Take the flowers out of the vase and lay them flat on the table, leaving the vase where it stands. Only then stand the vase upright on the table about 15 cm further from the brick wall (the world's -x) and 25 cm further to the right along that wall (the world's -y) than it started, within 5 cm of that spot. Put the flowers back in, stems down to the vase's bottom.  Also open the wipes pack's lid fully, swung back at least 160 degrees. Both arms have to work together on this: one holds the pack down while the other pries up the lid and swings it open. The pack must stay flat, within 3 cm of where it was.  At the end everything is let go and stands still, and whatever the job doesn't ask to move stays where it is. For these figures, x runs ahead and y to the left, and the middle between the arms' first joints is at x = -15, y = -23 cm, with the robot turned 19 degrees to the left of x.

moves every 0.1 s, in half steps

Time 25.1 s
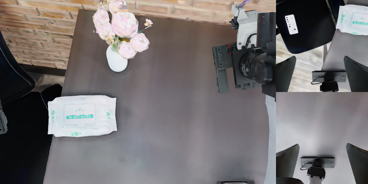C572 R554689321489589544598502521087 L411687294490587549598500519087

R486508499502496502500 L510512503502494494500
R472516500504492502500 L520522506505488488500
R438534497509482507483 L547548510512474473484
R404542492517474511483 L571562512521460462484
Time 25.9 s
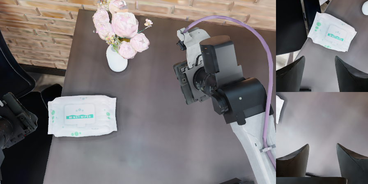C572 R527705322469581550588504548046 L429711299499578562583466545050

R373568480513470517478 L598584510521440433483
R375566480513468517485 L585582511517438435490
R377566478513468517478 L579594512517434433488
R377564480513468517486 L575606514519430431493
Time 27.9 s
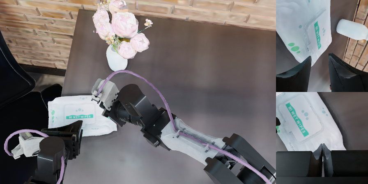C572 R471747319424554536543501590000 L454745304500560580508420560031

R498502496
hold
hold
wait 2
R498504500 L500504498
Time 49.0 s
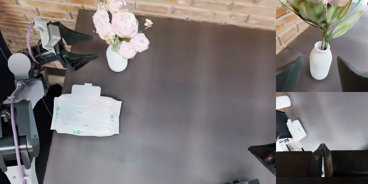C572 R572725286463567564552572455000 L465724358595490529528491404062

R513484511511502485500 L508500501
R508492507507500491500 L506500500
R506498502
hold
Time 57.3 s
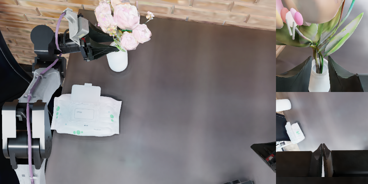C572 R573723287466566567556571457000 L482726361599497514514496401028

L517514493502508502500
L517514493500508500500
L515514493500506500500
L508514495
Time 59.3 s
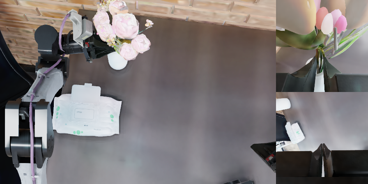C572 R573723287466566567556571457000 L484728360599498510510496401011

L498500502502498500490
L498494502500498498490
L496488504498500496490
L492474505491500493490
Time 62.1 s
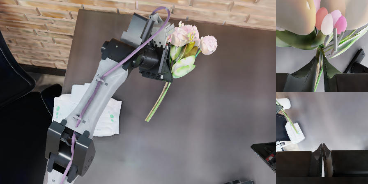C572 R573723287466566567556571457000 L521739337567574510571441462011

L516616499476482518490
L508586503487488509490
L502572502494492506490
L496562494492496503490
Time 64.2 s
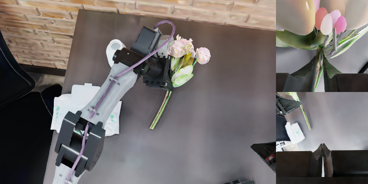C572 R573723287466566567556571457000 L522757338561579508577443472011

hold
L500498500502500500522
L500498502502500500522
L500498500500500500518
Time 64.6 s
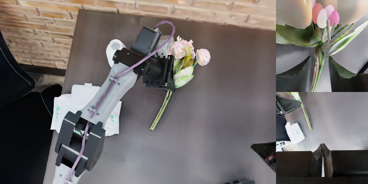C572 R573723287466566567556571457000 L522757337561579508577443472032

hold
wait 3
L492488501
L486480499
L466454499
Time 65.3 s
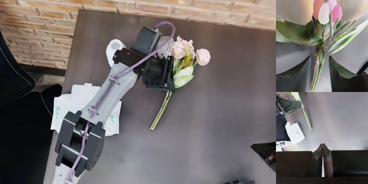C572 R573723287466566567556571457000 L521758336560579506578443472032

L450428498
L432404503514496501500
L416382517528494502500
L401384528547488510500
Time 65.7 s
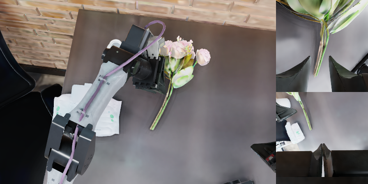C572 R573723287466566567556571457000 L512750334559581508579445472032

L391402538561486519500
L381428539566482529510
L372444542565478535510
L370454544567474537527
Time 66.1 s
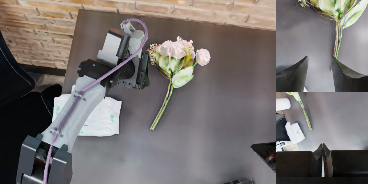C572 R573723287466566567556571457000 L498740339550578538585464462046

L370458546567474539522
L378460543561474537531
L387462537553476534519
L407468529540478527517
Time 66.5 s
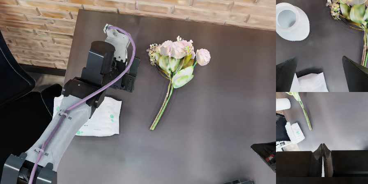C572 R573723287466566567556571457000 L484737344535568564592489462082

L426470522530482522506
L449470516521486514500
L461468511515488509500
L469466510512490505500
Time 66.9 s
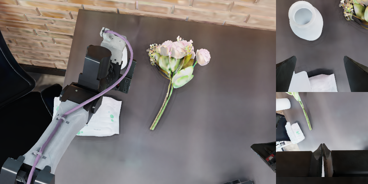C572 R573723287466566567556571457000 L480738345528566569593498464086

L473464510512490503500
L475464510512492501500
L475464510512492501500
L479468508510494501500
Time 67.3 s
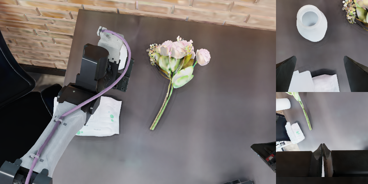C572 R573723287466566567556571457000 L478735346526563573594499466086

L488484505504496500500
L494498502
L498504500
L500504500
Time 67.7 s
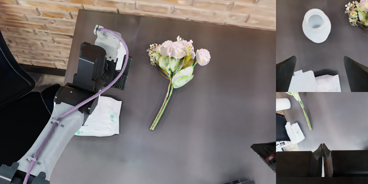C572 R573723287466566567556571457000 L476733347525562574595500468086

L500504500
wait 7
L502508506
L503514514
L507528535500498500500
L512544553
L514548571
L516544577502498500500
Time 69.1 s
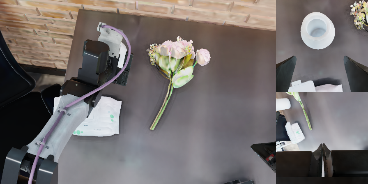C572 R573723287466566567556571457000 L477742353524564573595500469086

L517530570
L517520560
L514512547
L515508543506500498500
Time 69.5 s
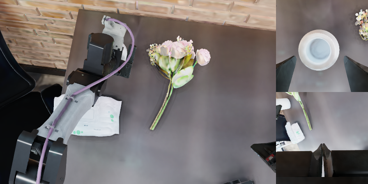C572 R573723287466566567556571457000 L479746360524565573595500469086

L511506535
L510504529
L508502523
L506498521
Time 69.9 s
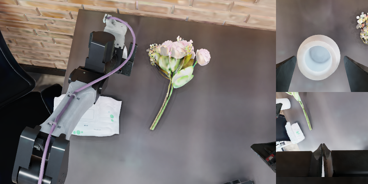C572 R573723287466566567556571457000 L479748362524564573595500469086

L506496521
L507496519
L507496519
L507498519
L505498512
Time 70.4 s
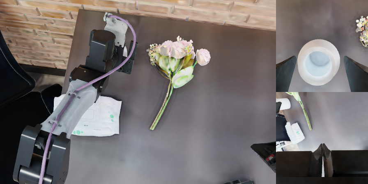C572 R573723287466566567556571457000 L480747363524563574595500469086

L502500506
L502498504
hold
hold
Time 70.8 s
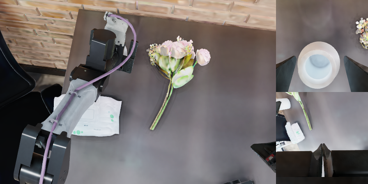C572 R573723287466566567556571457000 L480747364524563574595500469086

hold
hold
L500500500500500500460
L500500500500500500460
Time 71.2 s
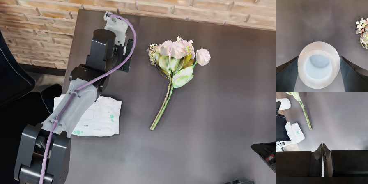C572 R573723287466566567556571457000 L480747364524563574595500469067

L500500500500500500476
L500500500500500500482
L500500500500500500482
L500500500500500500482
L500488498
L498476498
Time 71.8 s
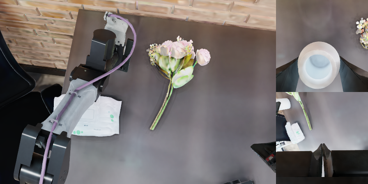C572 R573723287466566567556571457000 L480747364524563574595500469064

L496442496
L494408494
L503378488506502496490
L509352487512504495490
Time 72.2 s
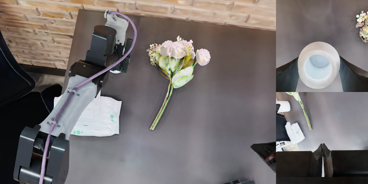C572 R573723287466566567556571457000 L479745361522570568595500469064

L537344463519510493490
L565346443521518492490
L593376413517526493490
L613412387510534495490
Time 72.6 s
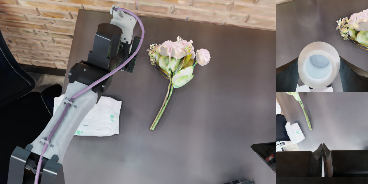C572 R573723287466566567556571457000 L488727354529564572592501462064

L618452373504536496490
L614474375500534498490
L614484383500534498490
L615484389502534496490
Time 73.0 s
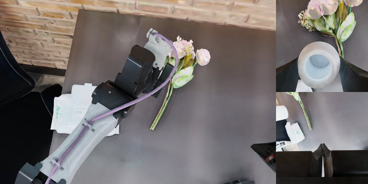C572 R573723287466566567556571457000 L509727337542565564583501445064

L619490395502532496490
L622494401504532494490
L615508413502530494490
L604530422500526498490
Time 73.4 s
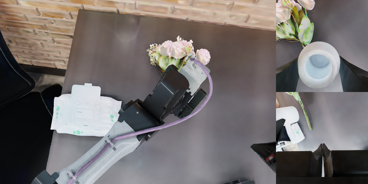C572 R573723287466566567556571457000 L528725324554562558573501431064

L573560446496518502490
L549576466496512502490
L522576482
L505582484
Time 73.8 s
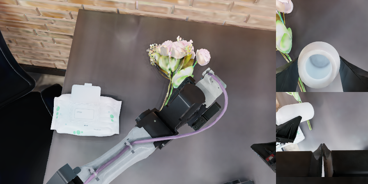C572 R573723287466566567556571457000 L540736320559560553566501425064

L497574484494502504490
L493562483494502504490
L493546483
L495536482
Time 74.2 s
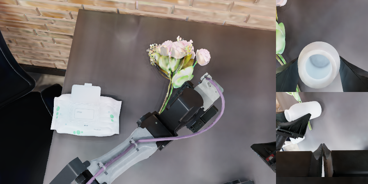C572 R573723287466566567556571457000 L540744320559561553566501425064

L495530482
L493528481
L493522483
L495516484
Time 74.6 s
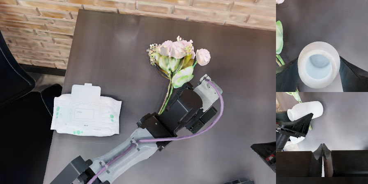C572 R573723287466566567556571457000 L540747320558562553566501425064

L495514484
L495512484
L495512484
L495512484
L495508486
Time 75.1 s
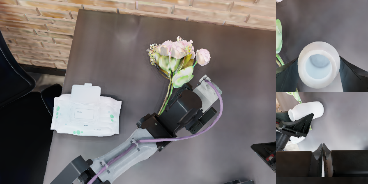C572 R573723287466566567556571457000 L539747319558562553566501425064

L495506488
L495506490
L493506489
L493506489
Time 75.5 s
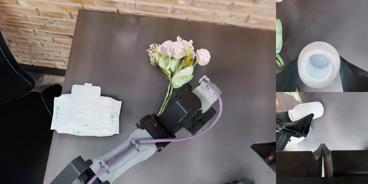C572 R573723287466566567556571457000 L539747319559561553566501425064

L495506492
L498506494
L498506496
L498504496
L498504496
L498504496
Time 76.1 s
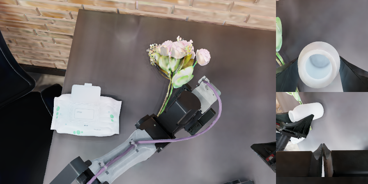C572 R573723287466566567556571457000 L539747319558562553566501425064

L500504498
L500504498
L500504498
L500504498
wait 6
L500502500500500500524
L500502500500500500524
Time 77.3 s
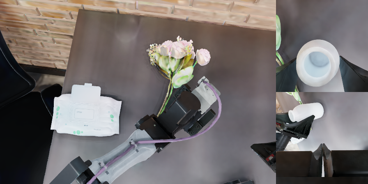C572 R573723287466566567556571457000 L538749317558564551566500425077

L502500502500500500519
L511482513506498496500
L511482515508498497500
L511482515506498496500
L509482513506498496500
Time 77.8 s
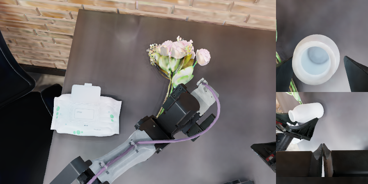C572 R573723287466566567556571457000 L537750317557565550566499425087

L502476506506500496500
L494472498506500496500
L474454480
L455436462
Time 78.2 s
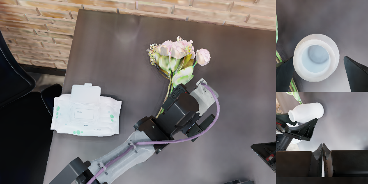C572 R573723287466566567556571457000 L536749316558564550566499425087

L439420457500496498500
L433416461496494496500
L435446491481484492500
L437480515467474491500
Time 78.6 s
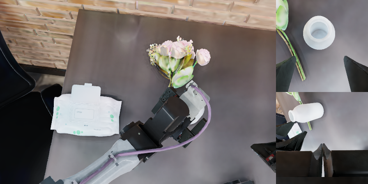C572 R573723287466566567556571457000 L530738310558565550567497426087

L440504549453464486495
L458502569449460480495
L470514576444458477480
L474528572440460477483
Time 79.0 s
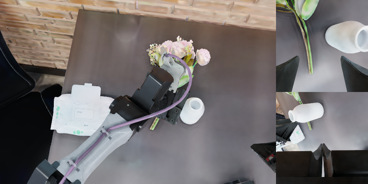C572 R573723287466566567556571457000 L519741322549576542582475449071

L481528565446462478476
L485522557451466480485
L493510540463476483487
L498502528475482484495
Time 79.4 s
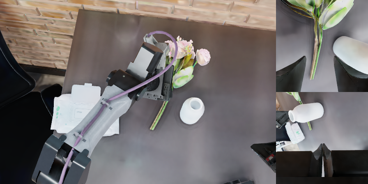C572 R573723287466566567556571457000 L516747331548582531587460471049

L499496514485490489500
L500494506491496493500
L498496502494498496500
L494498502
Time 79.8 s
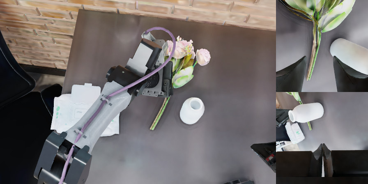C572 R573723287467566567556571457000 L517746332550581530586456475047

L492500501
L492500501
L492502501
L494502502
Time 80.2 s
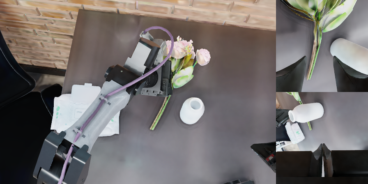C572 R573723287467566567556571457000 L516746332550581529586455476047

hold
hold
hold
hold
L502504502500500500495
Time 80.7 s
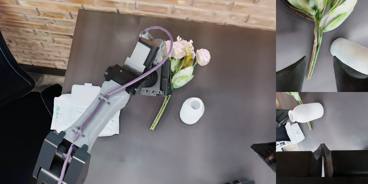C572 R573723287467566567556571457000 L516746332551581529586455476047

L502508506500500500495
L505516512500500500488
L507520519500502500490
L510522521502502500492
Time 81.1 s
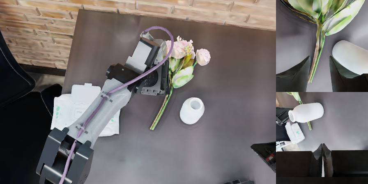C572 R573723287467566567556571457000 L516750333550582527586455477033

L515520519
L517518515
L521518516
L525516516506500498500
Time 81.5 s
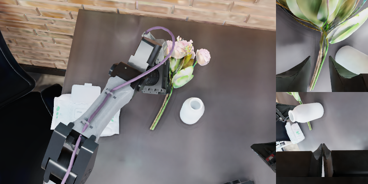C572 R573723287467566567556571457000 L517754335550583527587455478032

L527518514
L525516512
L521514512
L521508510
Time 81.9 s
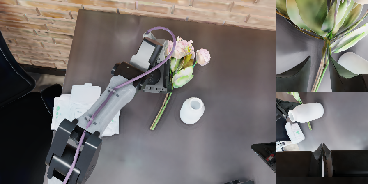C572 R573723287467566567556571457000 L519758337550582527587455479032

L519502508
L518498503506502498500
L516496503506502498500
L516496501
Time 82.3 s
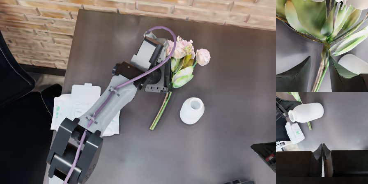C572 R573723287467566567556571457000 L519758338550582528586454478032

L514498499
L514498499
L512498499
L506500498
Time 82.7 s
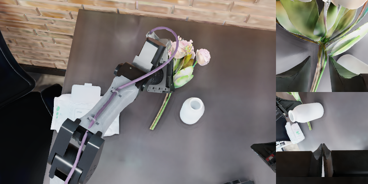C572 R573723287467566567556571457000 L521758338551581528586454477032

hold
L498500504
hold
hold
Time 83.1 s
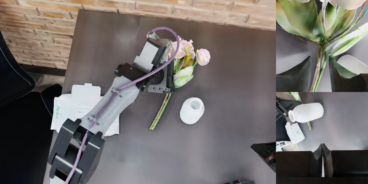C572 R573723287467566567556571457000 L521758338551581529586455477032

hold
L502502500
L504506498
L506510496
L506514494
